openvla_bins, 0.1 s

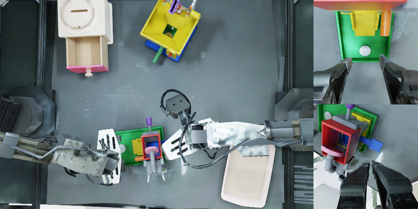R 59 112 718, -28 20 94, 85 -40 34, 0. L -121 149 797, 3 5 100, 12 99 -6, 50. Camera 876, -3 -5 -100

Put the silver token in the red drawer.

128 128 128 128 128 128 0 128 128 134 128 128 128 223
